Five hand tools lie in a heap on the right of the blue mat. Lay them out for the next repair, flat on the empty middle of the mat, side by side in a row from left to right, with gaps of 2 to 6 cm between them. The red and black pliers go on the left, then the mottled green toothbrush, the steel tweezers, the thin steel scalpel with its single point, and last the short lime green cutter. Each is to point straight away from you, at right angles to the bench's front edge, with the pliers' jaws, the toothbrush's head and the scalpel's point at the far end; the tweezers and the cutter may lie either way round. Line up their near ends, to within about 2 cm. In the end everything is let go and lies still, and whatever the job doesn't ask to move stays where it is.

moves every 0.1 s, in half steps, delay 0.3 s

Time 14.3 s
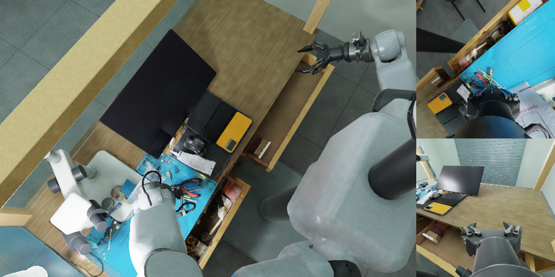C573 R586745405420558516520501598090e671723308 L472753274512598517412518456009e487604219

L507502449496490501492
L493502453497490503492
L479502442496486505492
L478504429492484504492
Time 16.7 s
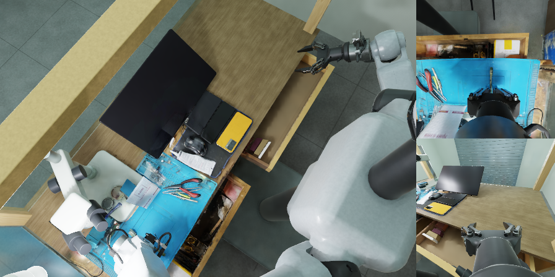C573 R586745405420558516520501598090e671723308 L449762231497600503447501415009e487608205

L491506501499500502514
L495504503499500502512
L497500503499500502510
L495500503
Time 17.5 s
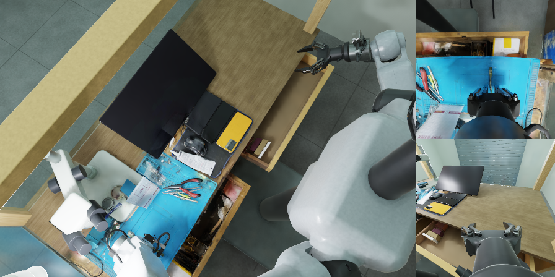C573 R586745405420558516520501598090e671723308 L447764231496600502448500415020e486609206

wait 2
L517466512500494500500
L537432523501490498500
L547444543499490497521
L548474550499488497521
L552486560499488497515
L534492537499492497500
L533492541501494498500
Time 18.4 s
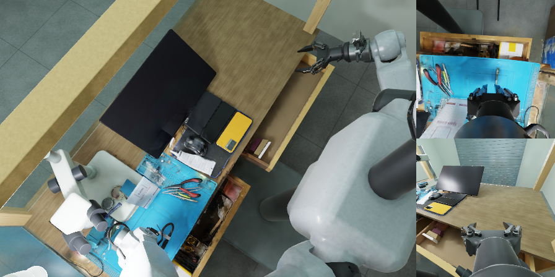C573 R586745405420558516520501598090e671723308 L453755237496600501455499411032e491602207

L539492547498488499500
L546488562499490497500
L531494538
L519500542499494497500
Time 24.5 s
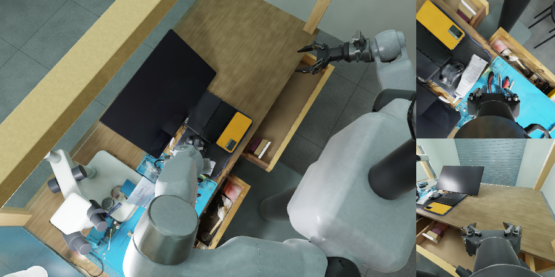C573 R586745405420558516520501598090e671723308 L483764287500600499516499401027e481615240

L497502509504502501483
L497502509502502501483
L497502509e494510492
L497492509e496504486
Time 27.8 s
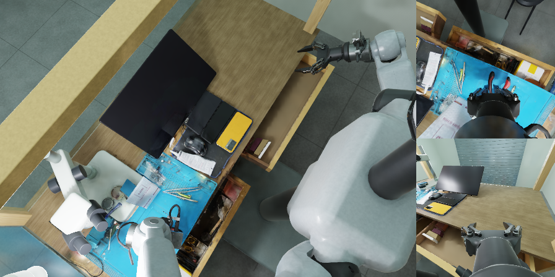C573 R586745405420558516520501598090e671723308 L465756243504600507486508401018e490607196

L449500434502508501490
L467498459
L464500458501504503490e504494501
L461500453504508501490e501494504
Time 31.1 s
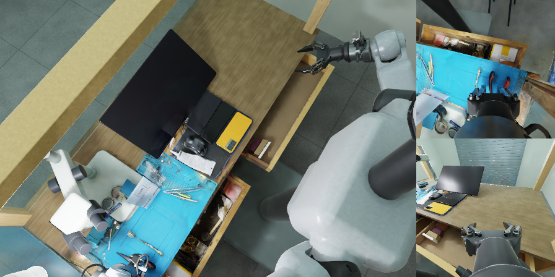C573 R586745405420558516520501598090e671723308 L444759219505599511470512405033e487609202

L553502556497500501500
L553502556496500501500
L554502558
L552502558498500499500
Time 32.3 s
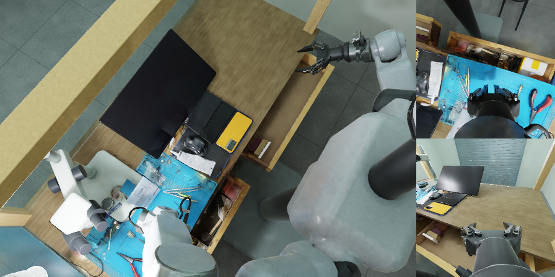C573 R586745405420558516520501598090e671723308 L471756251502600504474504404020e492598225

L533494532
L535472539496500501500
L549448555495498503500e527470503
L533460547e517480489
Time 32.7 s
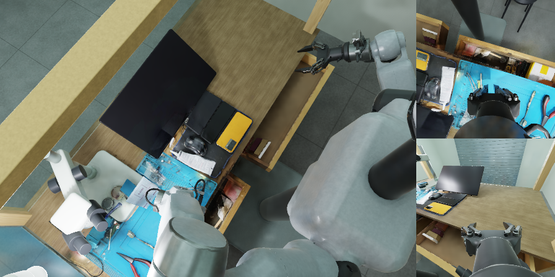C573 R586745405420558516520501598090e671723308 L480755262501600503475503403020e494596232

L515486518
hold
hold
hold
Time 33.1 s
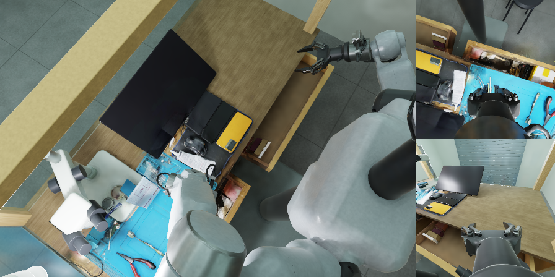C573 R586745405420558516520501598090e671723308 L486748269500600500475500403020e497593234

hold
L499528502
L499560502
L502554501
L500544500e465546499
L497546503e461548495
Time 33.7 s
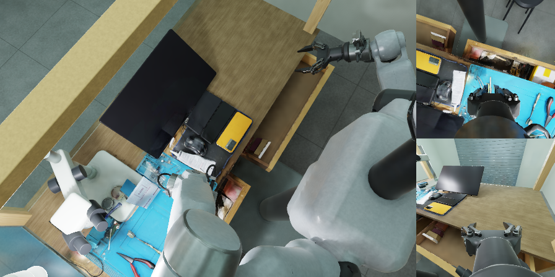C573 R586745405420558516520501598090e671723308 L486752269499600501475500403020e495595234

L502540501
L499528502
L497516503
L497510503
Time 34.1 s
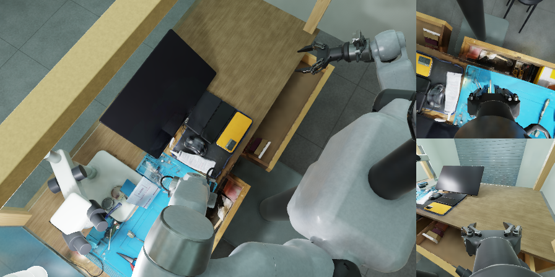C573 R586745405420558516520501598090e671723308 L487761269500600500475500403020e488604236

L497506503500502500480e491512489
L497504503500502500480e490512486
L499504502500500500489
hold
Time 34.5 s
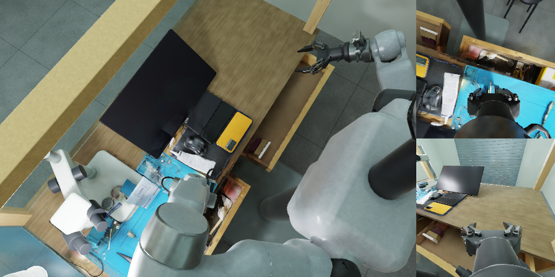C573 R586745405420558516520501598090e671723308 L487765269500600500475500403015e486607237

L499492502
L499482502
L499460502
L502444501
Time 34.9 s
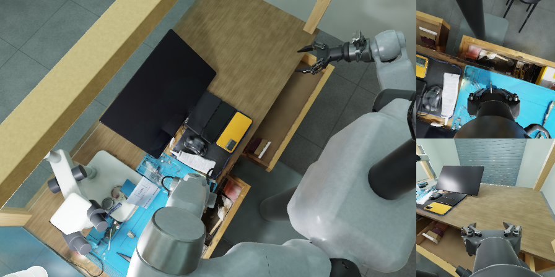C573 R586745405420558516520501598090e671723308 L486765269500600500475500403005e485607235

L499462502
L500488500
hold
hold
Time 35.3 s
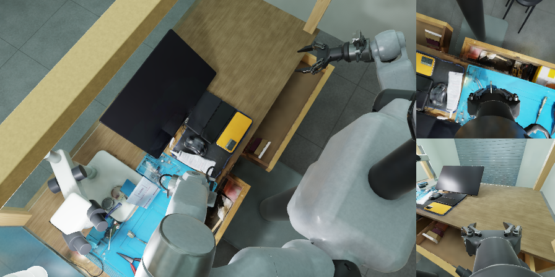C573 R586745405420558516520501598090e671723308 L486757269499600500475500403005e488602232

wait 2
L483502475500508500496
L466502450500516500496
L459502435500516500496
L455500438500516500496
L457502441499516502496
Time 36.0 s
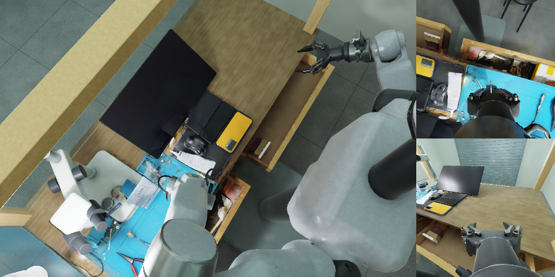C573 R586745405420558516520501598090e671723308 L484756266500600500470500405005e489601230

L459502448501514503496
L471500461500510500496
L477510473500506500496
L480520483
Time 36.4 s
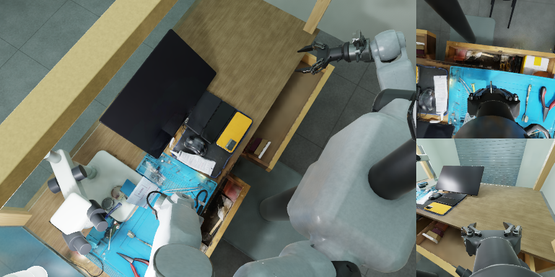C573 R586745405420558516520501598090e671723308 L476757253500600501456501410005e489600221

L486522480499504502496
L488518485
L491514489500502500496
L491512490
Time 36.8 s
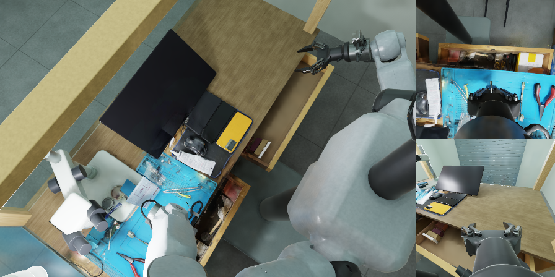C573 R586745405420558516520501598090e671723308 L473759249500600501453500412005e489602219

L491510490500502500496
L492510491
L494510492
L494510494500502500496
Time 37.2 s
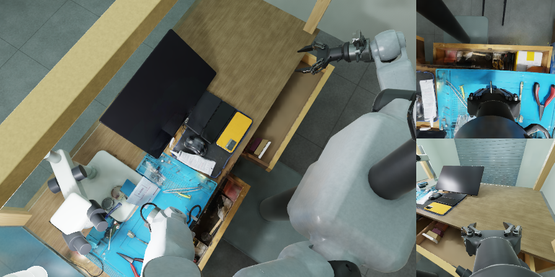C573 R586745405420558516520501598090e671723308 L472762247499600501451500413005e487604218

L493506496
L494504498499500502516
L496502499499500502516
L498502499500500500513
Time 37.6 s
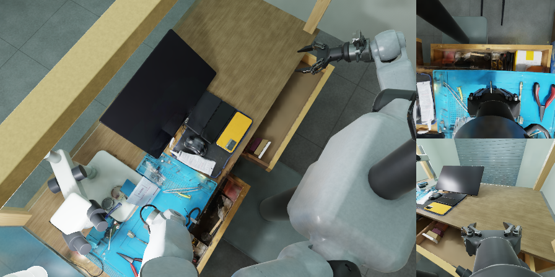C573 R586745405420558516520501598090e671723308 L471763246500600501450500414005e486605218

hold
hold
hold
hold
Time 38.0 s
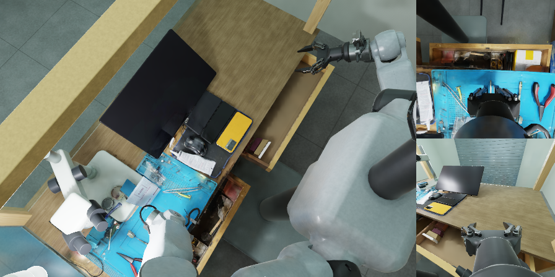C573 R586745405420558516520501598090e671723308 L471764246499600501450500414019e487605218

L504470512500496500500
L509440524500492500500
L515452549501490503500
L524480567501486503500
L527496558502490501500
L525492557502490501500
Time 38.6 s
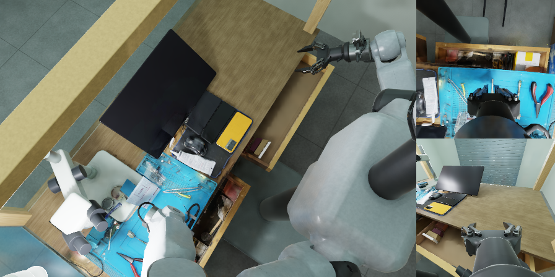C573 R586745405420558516520501598090e671723308 L471757249499600500454500411019e489601219

L524486555499486502500
L521484556499490502500
L513492530
L515476537502492501500
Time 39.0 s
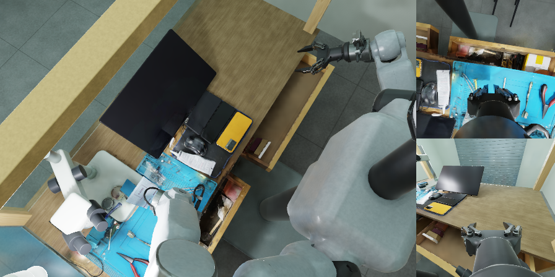C573 R586745405420558516520501598090e671723308 L476755261498600501463500407019e490599224

L521454556501482503500
L514462547501490503500
L505486516
hold
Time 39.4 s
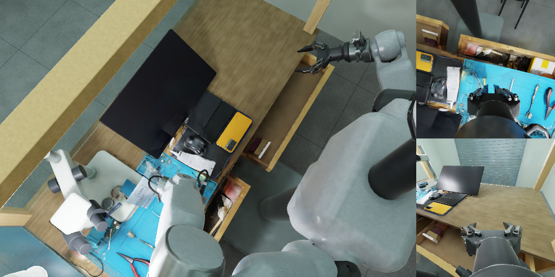C573 R586745405420558516520501598090e671723308 L480749271497600501473500404019e492597229

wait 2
L508506507501484498508
L518510517501470496508
L519514524501466498506
L517514525499466497500
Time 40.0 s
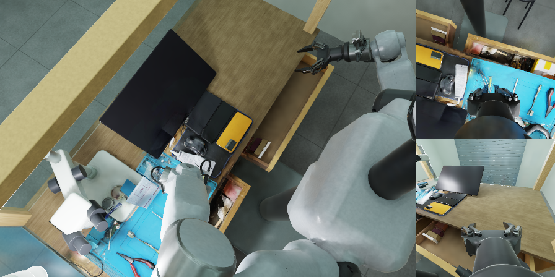C573 R586745405420558516520501598090e671723308 L481748273497600501478500402022e493596231

L516518522499466497500e477528507
L510520520501466498500e474532502
L511544517501478496500
L506562513501490498500
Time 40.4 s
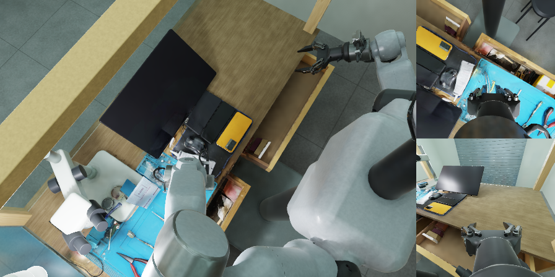C573 R586745405420558516520501598090e671723308 L484750277499600500501500400027e491599234

L506548508
L503532505
L498528506e482530502
L497522501e484526497
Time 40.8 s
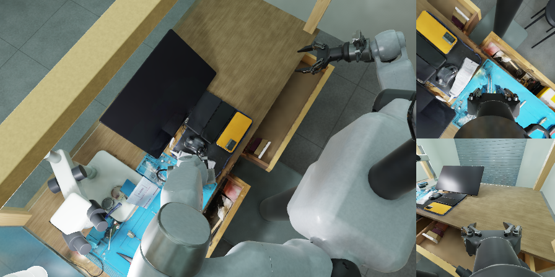C573 R586745405420558516520501598090e671723308 L486759279500600500514500401027e486607237

L499512502
L499504504500498500473
L501506503500500500473
L499504502500500500483
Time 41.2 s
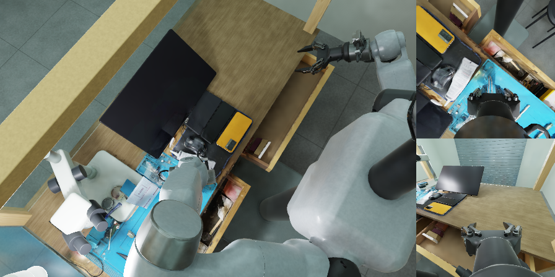C573 R586745405420558516520501598090e671723308 L486764279500600500515500401027e483611238

L497502503502500501495
L497504501502500501495
L499504502500500500495
L499494502
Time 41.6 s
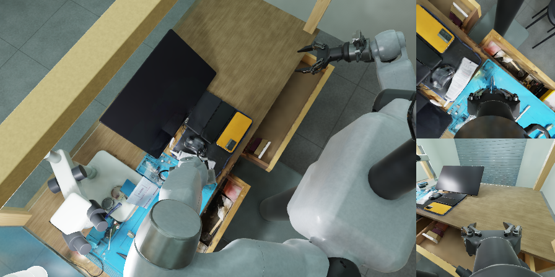C573 R586745405420558516520501598090e671723308 L487764279501600500515500401006e483612238

L499484502e500494481
L499460502e508478469
L501442504
L501460504
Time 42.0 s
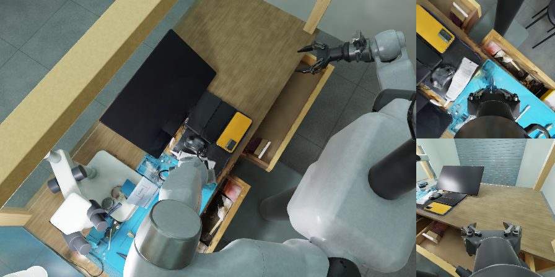C573 R586745405420558516520501598090e671723308 L486764279501600499515499401006e483611237

L501488503
hold
hold
hold
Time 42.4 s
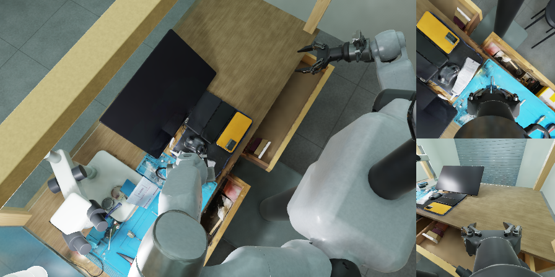C573 R586745405420558516520501598090e671723308 L486756280500600500515500401006e485607233

L503500472502510501495
L505500441501520503495
L508502420499524502495
L509502450500514500495
L495500452500514500495
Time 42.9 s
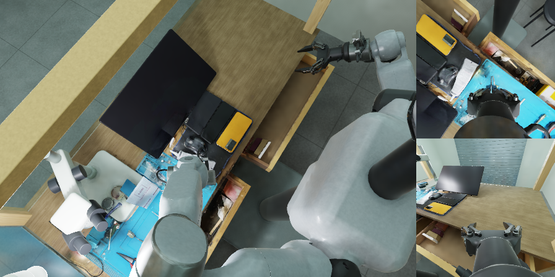C573 R586745405420558516520501598090e671723308 L486756277499600501509501400006e486606231

L481500443500522500495
L477502425499524502495
L486500453499514502495
L478500459500512500495
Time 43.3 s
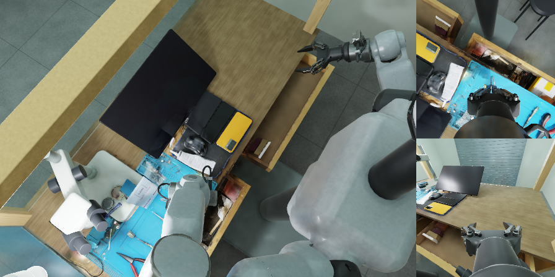C573 R586745405420558516520501598090e671723308 L485756263499600501492501400006e488603223

L458500456500520500495
L443500443499522502495
L461498466501514504495
L462500464501512504495
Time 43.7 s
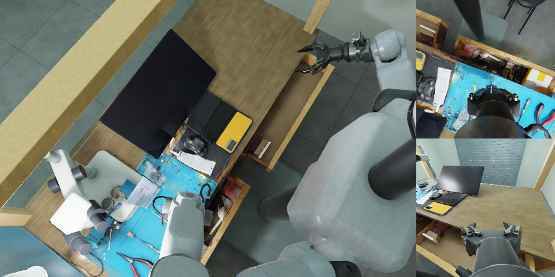C573 R586745405420558516520501598090e671723308 L482757255499600501480501402006e489601217

L455502459501520503495
L447502450499518502495
L457500464499512502495
L465510478499508502495
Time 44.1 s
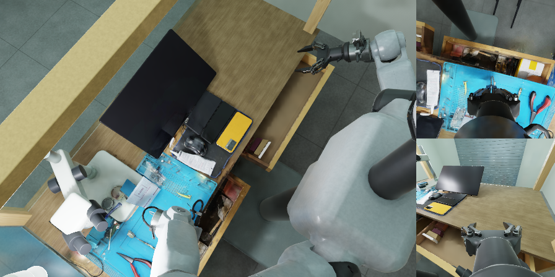C573 R586745405420558516520501598090e671723308 L474757247497600502466501406006e490601213

L472518488499508502495
L477522488499506502495
L480518491500506500495
L482514492
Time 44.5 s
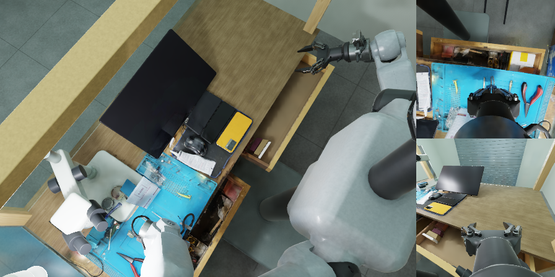C573 R586745405420558516520501598090e671723308 L466758241497600502457501410006e490602210

L485510495499504502495
L489510496
L489508496
L487508495502502501495
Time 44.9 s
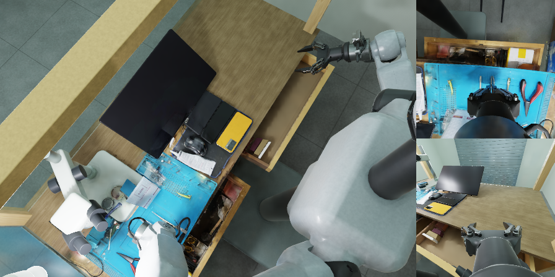C573 R586745405420558516520501598090e671723308 L463761239497600502453500412006e488605210

L489508496
L491508495500502500495
L494504498500502500515
L496502499499500502515
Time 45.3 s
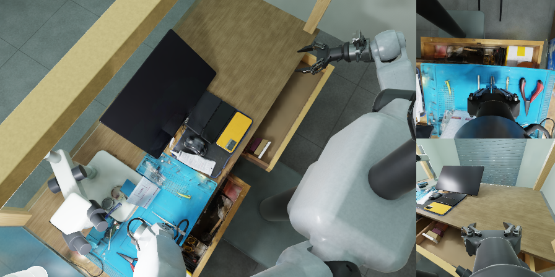C573 R586745405420558516520501598090e671723308 L461763238496600503452501412006e487606210

L496500499499500502512
hold
hold
hold
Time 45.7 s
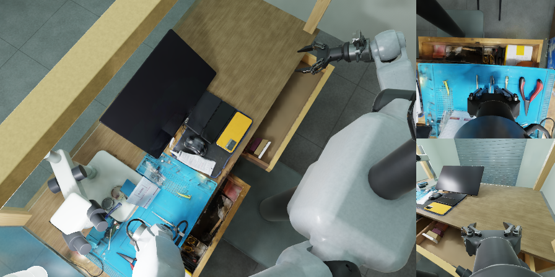C573 R586745405420558516520501598090e671723308 L460764238496600503451500413017e487607210

L511470523499496497500
L523440544499492497500
L526452566500492500509
L532482568500492500509
L536498569501492498506
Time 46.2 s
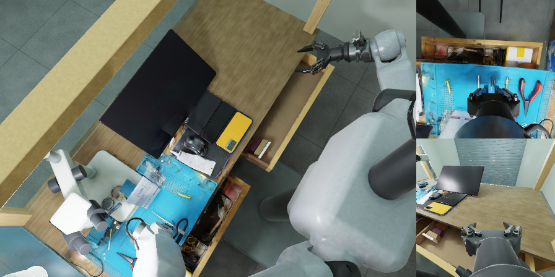C573 R586745405420558516520501598090e671723308 L462760240497600501454500411019e487605212

L526500547
L524496546501494498500
L530494555499490497500
L533492566498492499500
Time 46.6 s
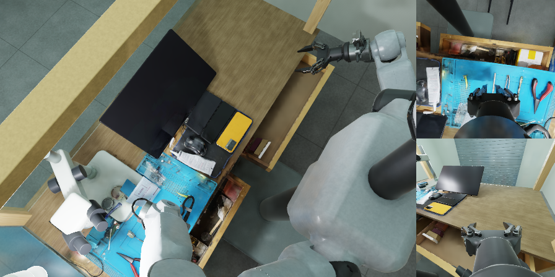C573 R586745405420558516520501598090e671723308 L468756254498600502459501409027e489601219

L524496546
L529470556501492498500
L539444572499486497500
L522456558
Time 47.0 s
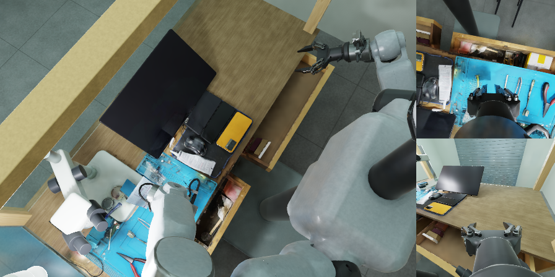C573 R586745405420558516520501598090e671723308 L473755263499600501465500406027e490600225

L507484522
hold
hold
hold
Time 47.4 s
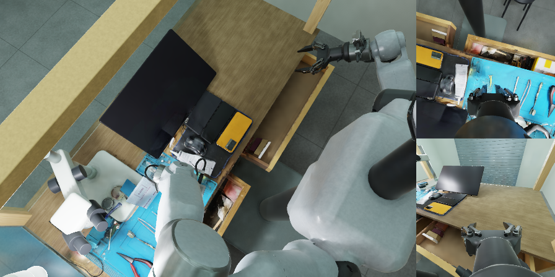C573 R586745405420558516520501598090e671723308 L478748274500600500471500404027e492597230

hold
L501530498
L501560498
L501554498
L498544499
L495546503
L497542501
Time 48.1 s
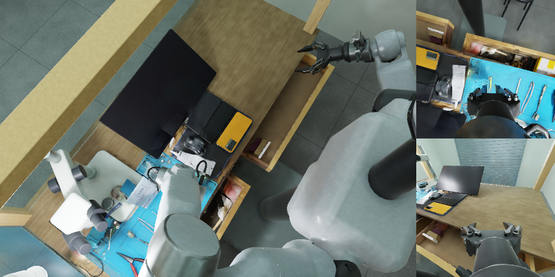C573 R586745405420558516520501598090e671723308 L479755273500600500471500404027e489601233

L497530501
L495516503e489518496
L497508503e491512490
L496504505502498501473
